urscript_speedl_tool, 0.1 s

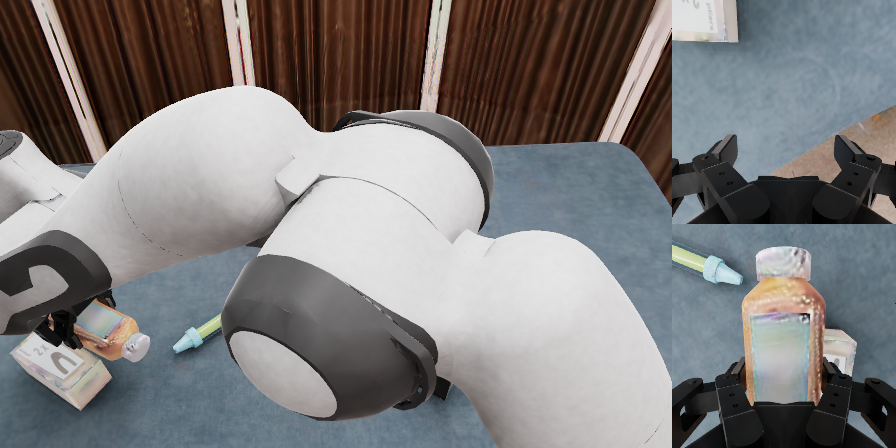R -356 699 451, 0 100 0, -46 0 -89, 58. L -598 705 430, -4 100 0, -51 -2 -86, 85. Camera 814, 0 73 68, 100 0 0

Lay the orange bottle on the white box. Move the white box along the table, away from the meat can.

speedl(in_tool([-0.068, 0.094, 0.016, -0.01, 0.05, 0.15]), a=5) # right
rq_move(203) # right
speedl(in_tool([-0.042, 0.026, 0.001, 0.03, 0.03, 0.01]), a=5) # left
rq_move(0) # left
